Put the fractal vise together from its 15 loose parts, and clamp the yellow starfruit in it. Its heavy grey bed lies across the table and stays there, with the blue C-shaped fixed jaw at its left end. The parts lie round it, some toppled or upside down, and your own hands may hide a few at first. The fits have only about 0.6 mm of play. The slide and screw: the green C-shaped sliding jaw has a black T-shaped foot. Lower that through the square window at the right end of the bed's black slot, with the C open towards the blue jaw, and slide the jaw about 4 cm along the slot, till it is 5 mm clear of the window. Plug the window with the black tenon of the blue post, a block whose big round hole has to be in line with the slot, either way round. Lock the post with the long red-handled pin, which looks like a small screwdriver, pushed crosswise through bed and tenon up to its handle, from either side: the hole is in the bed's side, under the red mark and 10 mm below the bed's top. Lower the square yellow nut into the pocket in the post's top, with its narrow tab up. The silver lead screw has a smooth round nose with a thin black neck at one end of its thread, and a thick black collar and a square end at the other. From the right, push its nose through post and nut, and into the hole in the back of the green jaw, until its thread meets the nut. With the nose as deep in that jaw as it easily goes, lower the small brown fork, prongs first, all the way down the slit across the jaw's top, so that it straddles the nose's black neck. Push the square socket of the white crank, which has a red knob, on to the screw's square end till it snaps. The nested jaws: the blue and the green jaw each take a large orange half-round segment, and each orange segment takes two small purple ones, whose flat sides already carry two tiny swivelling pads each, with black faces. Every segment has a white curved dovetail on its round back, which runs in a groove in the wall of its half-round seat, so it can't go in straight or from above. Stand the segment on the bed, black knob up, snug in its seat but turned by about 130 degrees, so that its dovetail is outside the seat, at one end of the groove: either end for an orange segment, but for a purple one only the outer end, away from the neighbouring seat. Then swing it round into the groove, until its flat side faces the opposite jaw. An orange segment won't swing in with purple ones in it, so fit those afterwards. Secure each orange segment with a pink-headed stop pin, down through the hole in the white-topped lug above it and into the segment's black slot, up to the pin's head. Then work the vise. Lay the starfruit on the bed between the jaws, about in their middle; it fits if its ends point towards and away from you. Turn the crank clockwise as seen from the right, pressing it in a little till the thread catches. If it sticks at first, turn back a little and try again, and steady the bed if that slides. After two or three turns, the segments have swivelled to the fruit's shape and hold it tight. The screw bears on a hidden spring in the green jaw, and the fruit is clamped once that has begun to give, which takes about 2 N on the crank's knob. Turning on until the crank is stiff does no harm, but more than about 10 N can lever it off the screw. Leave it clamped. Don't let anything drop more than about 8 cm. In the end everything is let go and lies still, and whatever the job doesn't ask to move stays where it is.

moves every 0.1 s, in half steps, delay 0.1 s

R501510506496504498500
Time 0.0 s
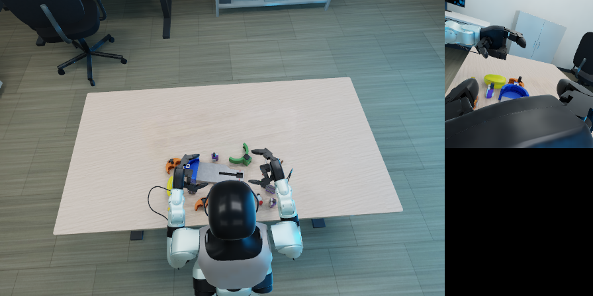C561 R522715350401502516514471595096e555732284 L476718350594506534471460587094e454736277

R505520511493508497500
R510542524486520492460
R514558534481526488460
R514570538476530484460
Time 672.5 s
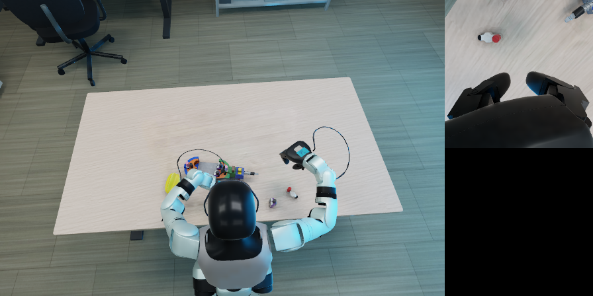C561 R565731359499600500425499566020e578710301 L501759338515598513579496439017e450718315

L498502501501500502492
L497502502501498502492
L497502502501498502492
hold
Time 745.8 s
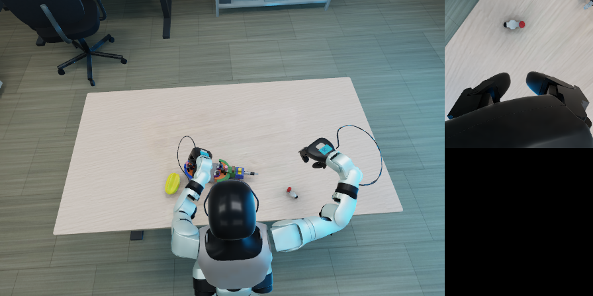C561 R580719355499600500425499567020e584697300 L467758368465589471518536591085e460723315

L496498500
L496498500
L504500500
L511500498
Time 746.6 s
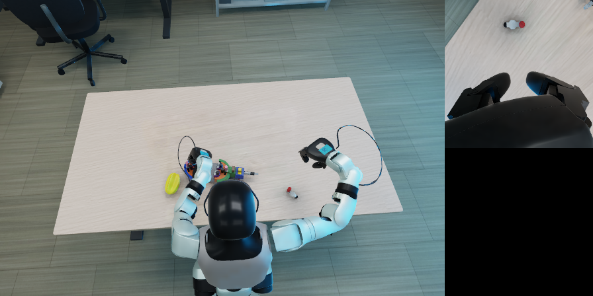C561 R580719355499600500425499567020e584697300 L467758368465589471515536592085e461723315

L528502488499506498500
L525504487499506498500
L521504485499506498500
L518504484
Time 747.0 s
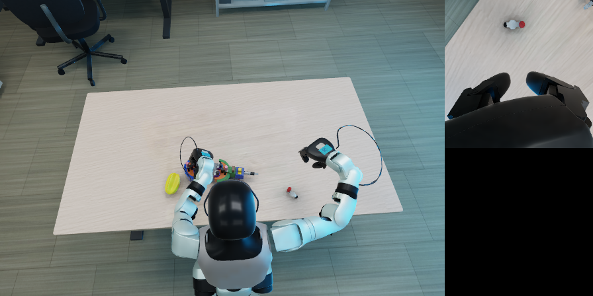C561 R580719355499600500425499567020e584697300 L469758367465589471515536592086e461724314

L518504480
L513504480
L515502482
L513502487
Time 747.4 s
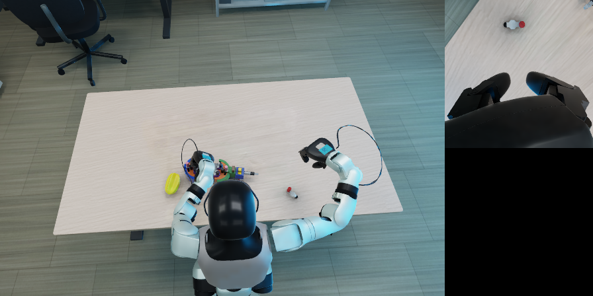C561 R580719355499600500425499567020e584697300 L469758364465589470515536592086e460725312

L510502489
L507500489
L505500485
L507500484
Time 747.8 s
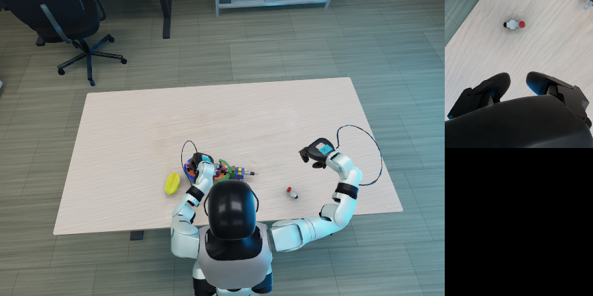C561 R580719355499600500425499567020e584697300 L469758361465589470515537592086e459726311

L504502488
L500502493
L500502496
L501502502498506497500
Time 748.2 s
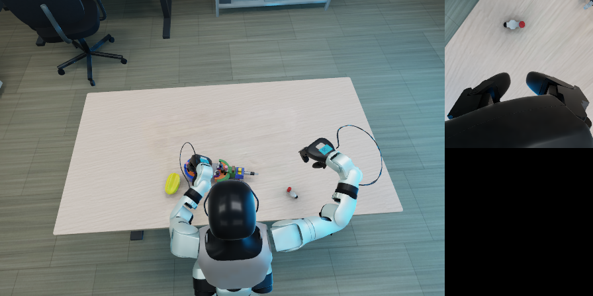C561 R580719355499600500425499567020e584697300 L467758360465589470514537592086e457727309

L504502507500506496500
L505502509
L505502511
L502500515
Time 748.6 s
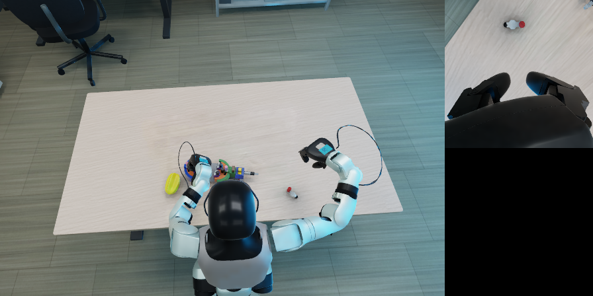C561 R580719355499600500425499567020e584697300 L466758360465589470517537591086e456727309

L502500518
L500500500500500500500
L500500500
hold
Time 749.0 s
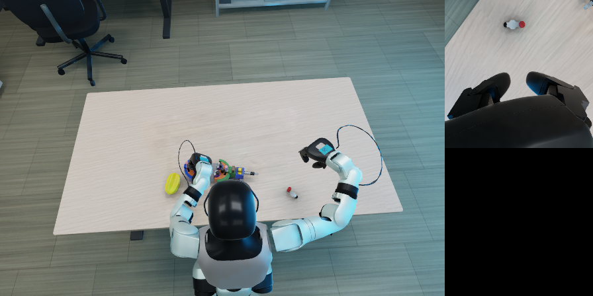C561 R580719355499600500425499567020e584697300 L467758361465588469517539591086e457726310

L506500501
L506500501
L512500500
L515502498503504498500
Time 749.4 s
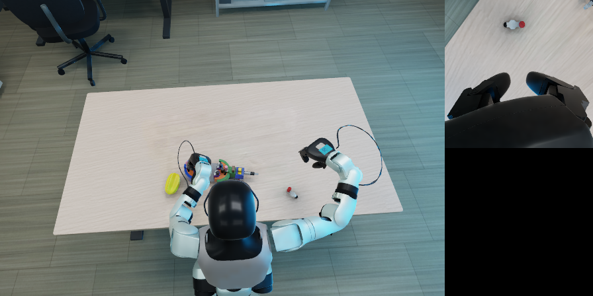C561 R580719355499600500425499567020e584697300 L466758361465588469516538591086e456726310

L517502497503506498500
L521502496502506499500
L526502496
L525504494
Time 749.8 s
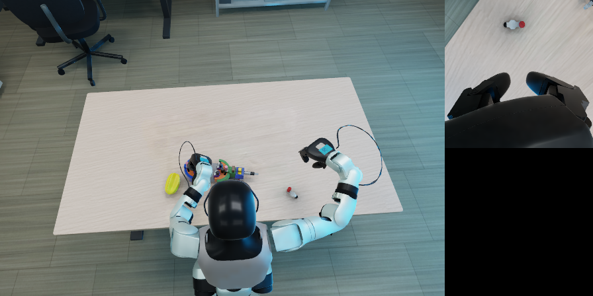C561 R580719355499600500425499567020e584697300 L467758361465589470516537592086e457726310

L513502494
L501502494
L499502494
L497502499
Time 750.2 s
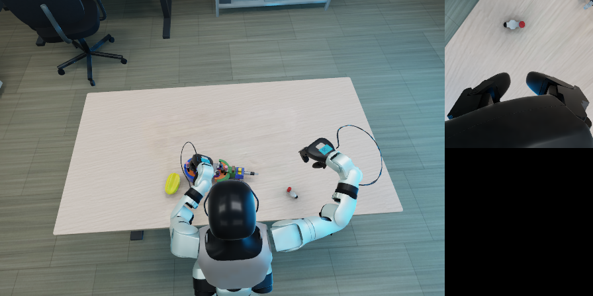C561 R580719355499600500425499567020e584697300 L468758360464589471516537592086e457727309

L500502507500504496500
L501502506500504496500
L504502510
L507500512
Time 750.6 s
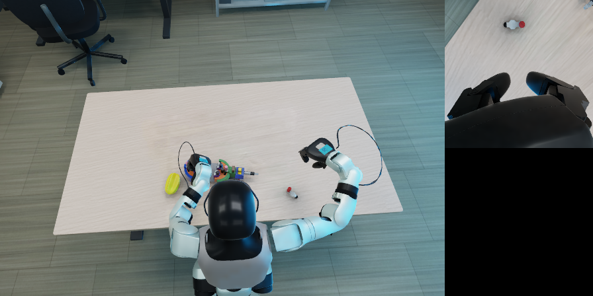C561 R580719355499600500425499567020e584697300 L466758360465589471516537592086e456727309

L508500516
L506500517
L506500517
L503500520
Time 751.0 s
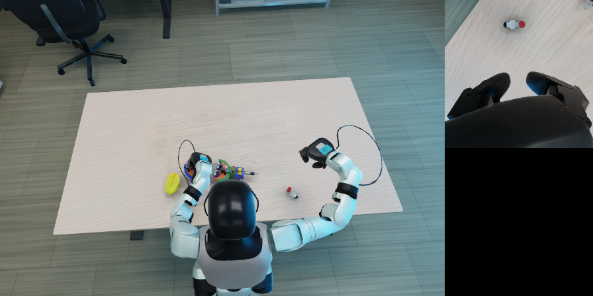C561 R580719355499600500425499567020e584697300 L467758362465588470517538591086e457726311

L500500500500500500500
L500500500
hold
L506502501
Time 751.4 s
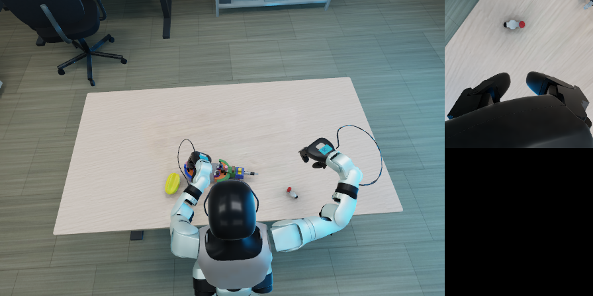C561 R580719355499600500425499567020e584697300 L466758363465589470516538591086e458725311

L506500501
L506500501
L504500500
L504500500
L507500503
L506500506
L503500505501504497500
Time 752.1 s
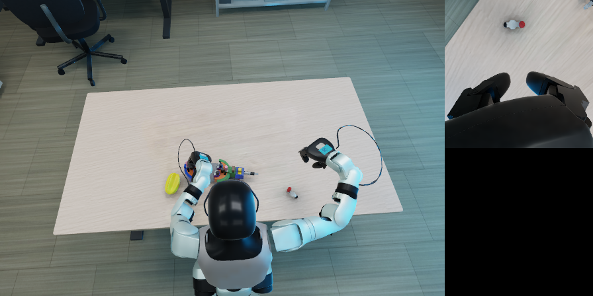C561 R580719355499600500425499567020e584697300 L466758363465588469516538591086e458725312

L501502502
L506500499
L510500496
L516496499
